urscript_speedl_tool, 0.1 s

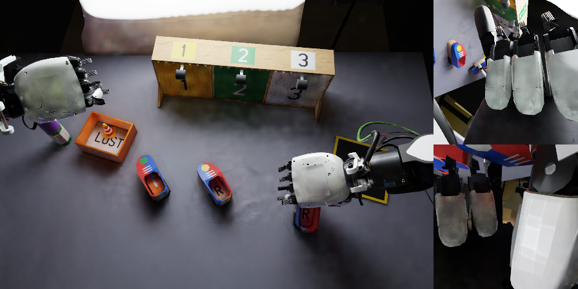R 184 672 180, -3 91 -40, 100 0 -6, 42, tips 39 105 69, 43 38 75, 22 73 5, 37 71 -9, 48 71 -25. L -256 539 344, 16 98 8, 95 -18 24, 49, tips 44 -109 72, 43 -34 75, 22 -72 11, 34 -72 -3, 47 -70 -18. Camera 726, 0 92 40, 100 0 0

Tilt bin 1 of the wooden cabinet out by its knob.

speedl(in_tool([-0.014, -0.005, -0.009, -0.01, 0.28, -0.04]), a=5) # right
rq_move(188) # right
set_thumb([0.000, 0.000, 0.000]) # right
set_index([0.000, 0.000, 0.000]) # right
set_middle([0.000, 0.000, 0.000]) # right
set_ring([0.000, 0.000, 0.000]) # right
set_little([0.000, 0.000, 0.000]) # right
speedl(in_tool([-0.015, 0.091, 0.018, 0.02, -0.07, 0.25]), a=5) # left
rq_move(128) # left
set_thumb([0.000, 0.000, 0.000]) # left
set_index([0.000, 0.000, 0.000]) # left
set_middle([0.000, 0.000, 0.000]) # left
set_ring([0.000, 0.000, 0.000]) # left
set_little([0.000, 0.000, 0.000]) # left
